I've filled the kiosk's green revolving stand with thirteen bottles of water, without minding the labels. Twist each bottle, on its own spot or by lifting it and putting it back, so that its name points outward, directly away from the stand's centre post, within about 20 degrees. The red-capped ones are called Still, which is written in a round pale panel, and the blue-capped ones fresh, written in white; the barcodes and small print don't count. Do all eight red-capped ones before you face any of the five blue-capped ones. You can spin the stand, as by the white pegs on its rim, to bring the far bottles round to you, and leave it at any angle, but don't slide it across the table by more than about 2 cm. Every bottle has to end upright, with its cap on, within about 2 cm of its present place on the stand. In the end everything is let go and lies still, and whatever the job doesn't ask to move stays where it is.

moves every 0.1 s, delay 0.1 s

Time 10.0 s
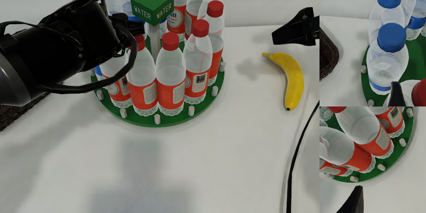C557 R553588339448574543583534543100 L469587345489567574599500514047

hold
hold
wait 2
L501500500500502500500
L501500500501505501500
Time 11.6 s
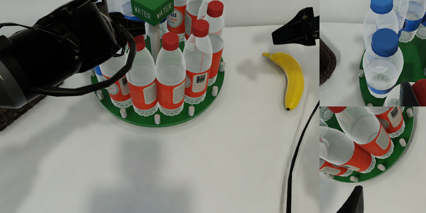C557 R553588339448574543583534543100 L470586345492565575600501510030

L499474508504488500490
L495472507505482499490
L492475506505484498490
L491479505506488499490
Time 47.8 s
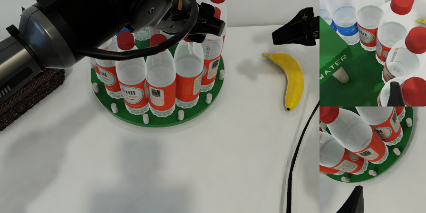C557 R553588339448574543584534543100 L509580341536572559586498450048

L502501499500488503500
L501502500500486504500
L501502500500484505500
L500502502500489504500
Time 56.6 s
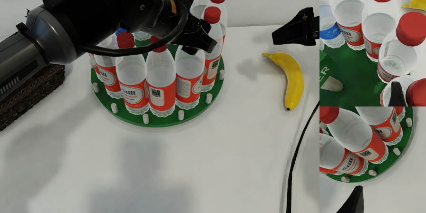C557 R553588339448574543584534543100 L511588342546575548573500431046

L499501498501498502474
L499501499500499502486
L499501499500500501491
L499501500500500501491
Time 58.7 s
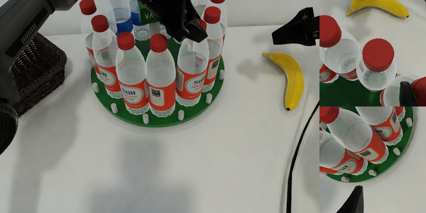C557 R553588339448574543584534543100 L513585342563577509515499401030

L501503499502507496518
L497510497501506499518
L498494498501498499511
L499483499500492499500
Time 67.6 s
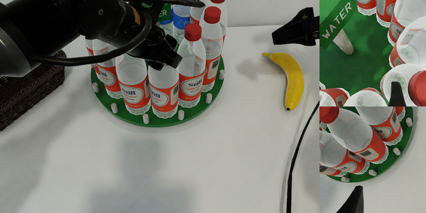C557 R553588339448574543584534543100 L496591335539582542572500431047

L497488505505500497500
L497488505505499498500
L497488505504499498500
L497490505504499498500
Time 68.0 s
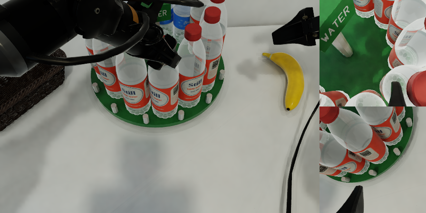C557 R553588339448574543584534543100 L496590335541581543572500431047

L498493504503499499500
L499495503
L499499501
hold
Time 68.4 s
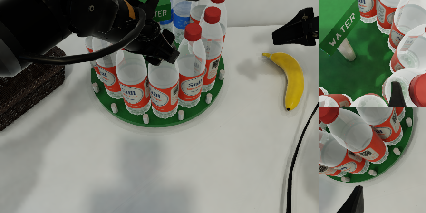C557 R553588339448574543584534543100 L496588336541579545572501431047

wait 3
L500500500503500497500
L501500500506500494500
L501500501507500493500
L501500501507500493500
L505500499505501495500
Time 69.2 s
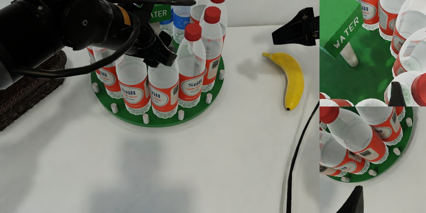C557 R553588339448574543584534543100 L495588336546573551573502432047

L508500497503501496500
L507501497500500497474
L505502497499500498474
L503502498499500499486
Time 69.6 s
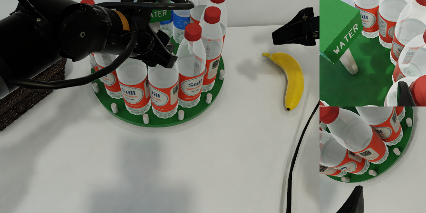C557 R553588339448574543584534543100 L496587336548570553573503431031

L503502498499500499490
L503502498499500499490
L503502498499500499490
L507486503502497496490
L511469508505493494490
L510467509504486494490
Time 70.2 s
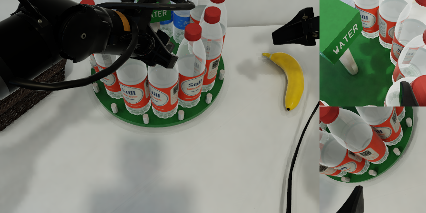C557 R553588339448574543584534543100 L497587337546570554574502433030

L507466509504481494490
L503468510506478494490
L500471511507477495490
L499474511507476495490
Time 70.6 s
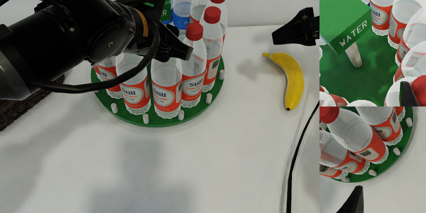C557 R553588339448574543584534543100 L498586337532572562588502452030

L497474511507476495490
L496474511507475496490
L494475510508475496490
L494475510508475497490
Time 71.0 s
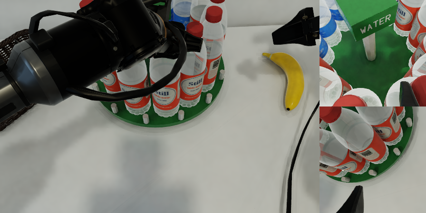C557 R553588339448574543584534543100 L496586338513572568598503478030

L493475509508475497490
L494475508507481497490
L495477506507487497490
L496485506507492498490
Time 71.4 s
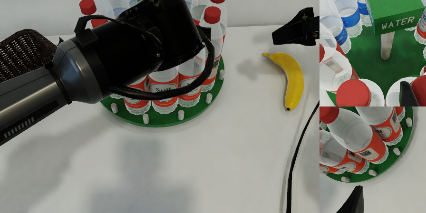C557 R553588339448574543584534543100 L495585339497571571600503501030

L496493506506494498490
L496501503504495498518
L496508500501496498518
L497493500501501500511
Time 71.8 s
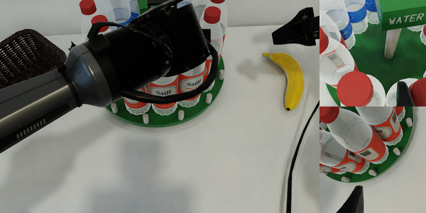C557 R553588339448574543584534543100 L495587339495569572600500506046

L496484499500505501500
L501478500500509502500
L507477501499510501500
L515484503499510501500
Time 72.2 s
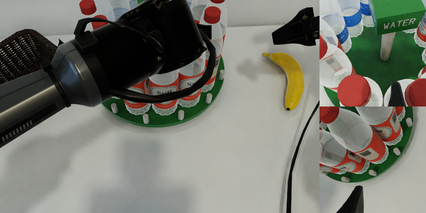C557 R553588339448574543584534543100 L497582338501569572600500499047

L520490503499508502500
L522497504499507502500
L515502503499504503500
L512504501498505503500
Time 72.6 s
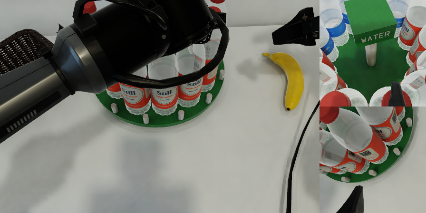C557 R553588339448574543584534543100 L503579340507569572600499491047

L511503501498505503500
L511502501499506502500
L510502502499505502500
L510502502499506502500
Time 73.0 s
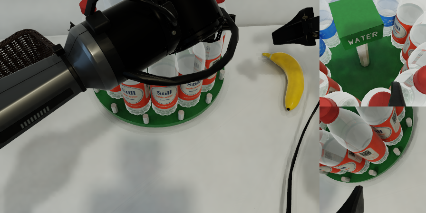C557 R553588339448574543584534543100 L506579340510570570599500486047

L510502502499507502500
L509502501499507502500
L508502502499508502500
L507502502499509502500
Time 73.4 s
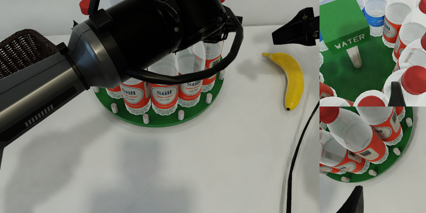C557 R553588339448574543584534543100 L509580339515571569598500478047

L504502503499507502500
L501501503499504502500
L498501503
L498501503
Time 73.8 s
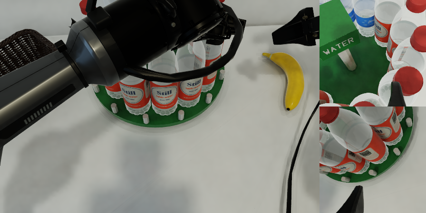C557 R553588339448574543584534543100 L511580339519572567596501472047

L498500503
L498500503
L498501502
L498502501
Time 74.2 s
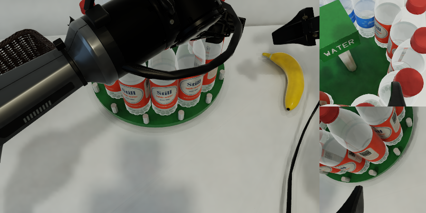C557 R553588339448574543584534543100 L511579340519572567596501471047

L499502501
L499502500
hold
hold
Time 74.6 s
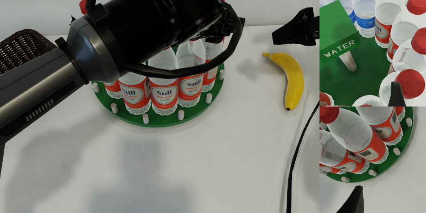C557 R553588339448574543584534543100 L511580340519572567596501471047

hold
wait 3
L501509506501500499500
L502517512502500499500
L503520513503500498500
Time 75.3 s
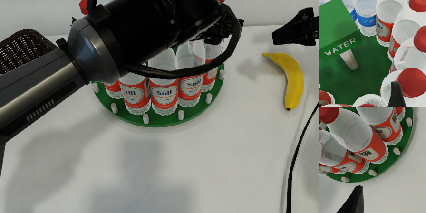C557 R553588339448574543584534543100 L510582341518572566596502472047

L504518512504501498500
L503511508504501498500
L503506505503501499500
L502501504503501499473
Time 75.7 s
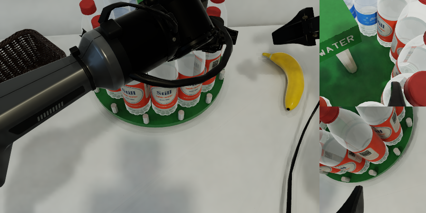C557 R553588339448574543584534543100 L511588343519571568596501471047

L501500503502500499473
L502499503502500499486
L502499502502501499491
L502499502502501499490
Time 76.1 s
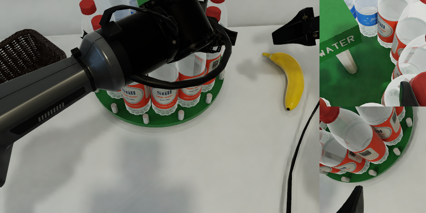C557 R553588339448574543584534543100 L511588343519571568596501472030

L502499502502501499491
L505483506504500498490
L508468509506498498490
L506465509506493498490
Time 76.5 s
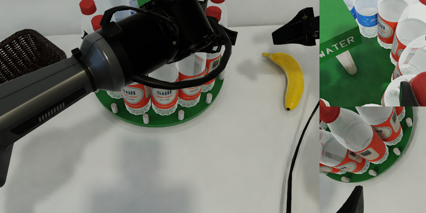C557 R553588339448574543584534543100 L511588344517571568596502473030

L502463506506488497490
L499464504507486496490
L498466503507486495490
L497468503508491495490
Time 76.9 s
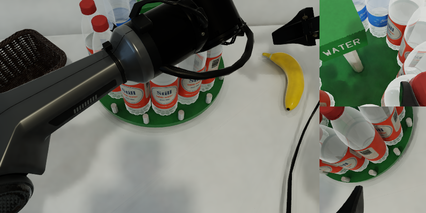C557 R553588339448574543584534543100 L511587345505572570599505487030

L497470502507496495490
L498479502507496495490
L499488502507494496490
L497498500504494496518
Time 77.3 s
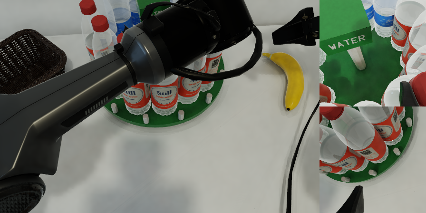C557 R553588339448574543584534543100 L511587345502571571600504494030

L496505497501495497518
L498491497502499498511
L499480496503502499500
L497474501504503499538
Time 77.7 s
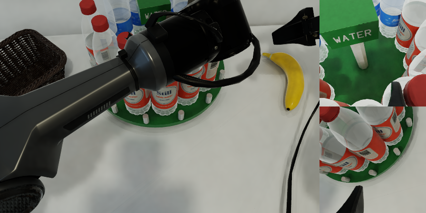C557 R553588339448574543584534543100 L510588345500569572600502498047

L494472504505502499538
L487477514505498500523
L480482524505494500505
L475487531505492500500
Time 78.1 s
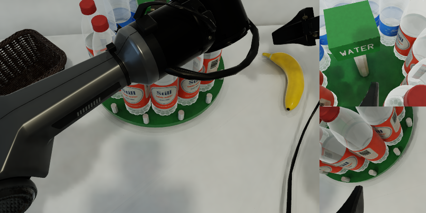C557 R553588339448574543584534543100 L508581349501566575600501498084

L474493533505491501500
L476497530504491501500
L481497526504492500500
L485495522503493499500
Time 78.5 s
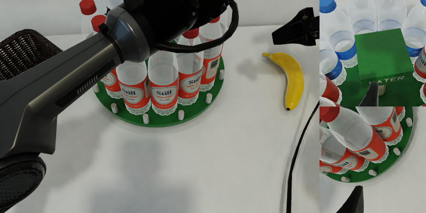C557 R553588339448574543584534543100 L499581359492563578600502508084

L491495514502495499500
L492495511502496500500
L492496509503497500500
L491497509503497500500
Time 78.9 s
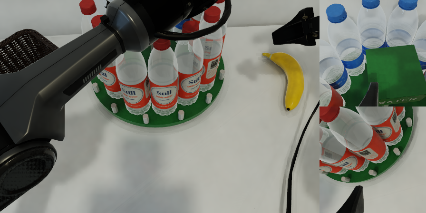C557 R553588339448574543584534543100 L497580363489561579599502512084

L492497508502497500500
L493498507502497500500
L494499507502496500500
L495497507503496500500
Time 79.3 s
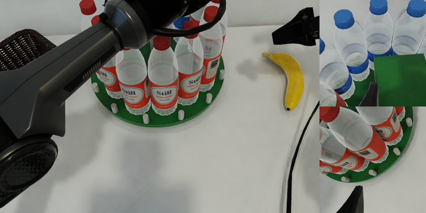C557 R553588339448574543584534543100 L495580366487559580599502515084

L495497507504496500500
L494496506504495500500
L495496504503496500500
L497497502502497500500
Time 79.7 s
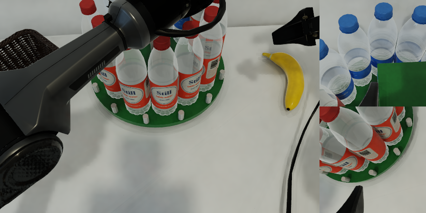C557 R553588339448574543584534543100 L494580368484556581598501519084

L497497500
L498496500
L498497499
L498497499
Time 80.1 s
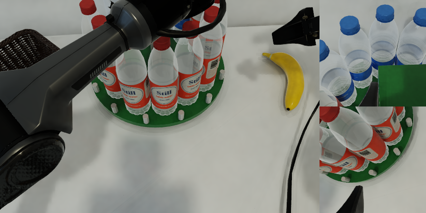C557 R553588339448574543584534543100 L494580368484555582598501519084

L498498499
L498498499
hold
hold
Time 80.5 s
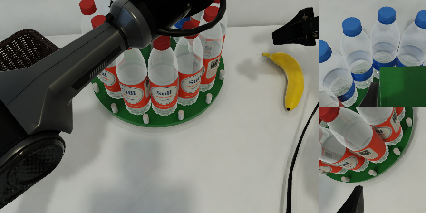C557 R553588339448574543584534543100 L493580368483555582598501520084

hold
hold
L499508504
L498517508
L498523510
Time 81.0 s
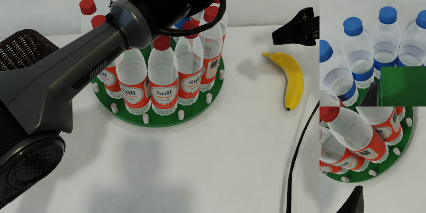C557 R553588339448574543584534543100 L492581369482555581598501521084

L499526511
L500522508
L501518505
L501512503
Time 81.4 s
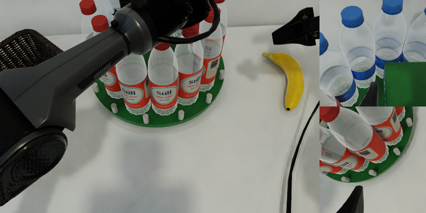C557 R553588339448574543584534543100 L492588371481555581598501522084

L502509503
L501506502500501500471
L501504502499501500471
L501504502499501500484
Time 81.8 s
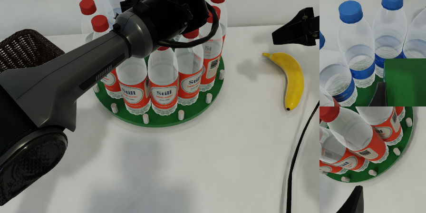C557 R553588339448574543584534543100 L491589371480555581597501523064

L504504502500502500491
L504504502500502500491
L504504502500502500491
L504504502500505500490
L504503501500508500490
L504503501500514500490
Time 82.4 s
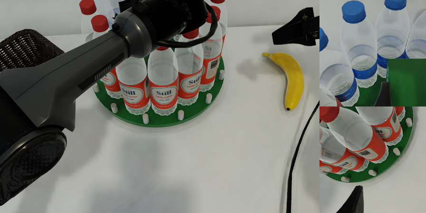C557 R553588339448574543584534543100 L491589371482555582598501521065

L505503501499518500490
L505503501499522500490
L505503501499524500490
L505503501499527500490
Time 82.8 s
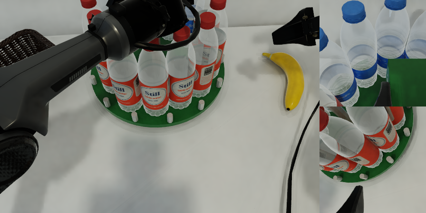C557 R553588339448574543584534543100 L491589371499555583600501501065

L505503501500527500490
L505503501500527501490
L505503500500527501490
L505503500500527501490
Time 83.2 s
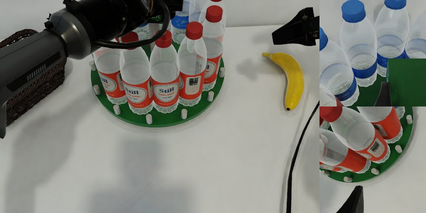C557 R553588339448574543584534543100 L492589371522556580596501472065

L505503500501528501490
L505503500501527501490
L505503499501527501490
L505503499501527501490
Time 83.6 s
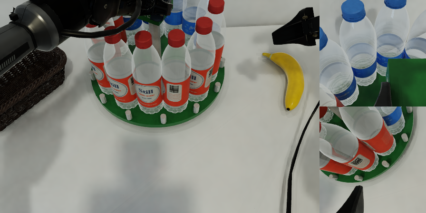C557 R553588339448574543584534543100 L492589371544557569584501446065

L506503498501528501490
L506503498500528501490
L506504497500528501490
L506503497500528501490
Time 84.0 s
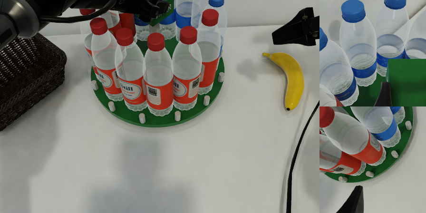C557 R553588339448574543584534543100 L492589370562557554565501424065

L505503497500528501490
L505503497500528501490
L505504497500528500490
L504504497500524500490
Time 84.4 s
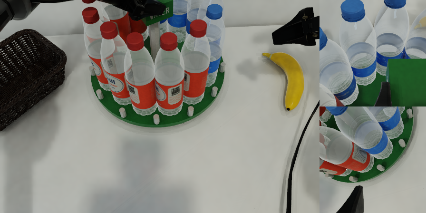C557 R553588339448574543584534543100 L493589370575558533540500408065

L504504497501520500490
L503504498500515500490
L503504498500511500490
L503504498500507499521
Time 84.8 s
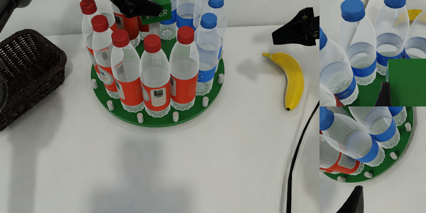C557 R553588339448574543584534543100 L493589370579558520524500403064

L502504499500504499521
L502503498500503499513
L503496496
L503493496
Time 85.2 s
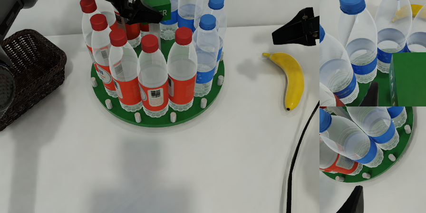C557 R553588339448574543584534543100 L493592371579559518522500402084

L503493496
L502488496500500500500
L502484496499497501500
L501477497499494502500
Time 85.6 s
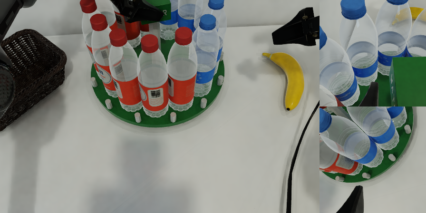C557 R553588339448574543584534543100 L493590371580557519523501403084

L500473497499492504500
L497475490499493504500
L493478484498495505500
L486487474498498505464
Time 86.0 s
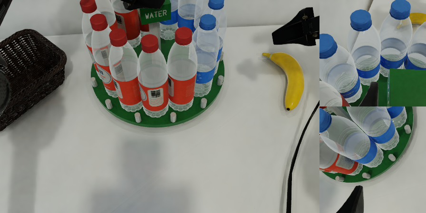C557 R553588339448574543584534543100 L492581369576560525530501405084

L482496467497500504464
L481501466498501504478
L485502477499501503495
L487502481
